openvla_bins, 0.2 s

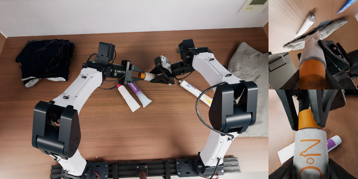R 82 -57 721, -88 26 39, -7 -89 44, 37. L 30 -61 697, 89 10 45, 15 -98 -9, 28. Camera 796, -1 -36 -93

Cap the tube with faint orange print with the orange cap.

128 129 129 128 129 126 50 128 128 128 127 127 129 48
